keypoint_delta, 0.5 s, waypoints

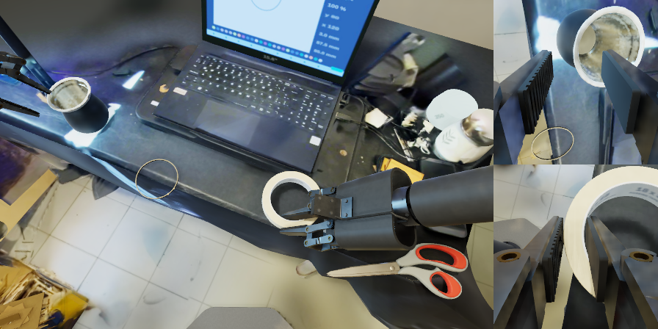R 72 468 101, -53 85 9, 17 1 99, 17. L -372 405 306, 13 95 28, 41 -31 86, 37. Camera 546, 0 91 41, 100 0 0

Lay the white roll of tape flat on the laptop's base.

R404497649505496565512495527 L500500500502499504498502496
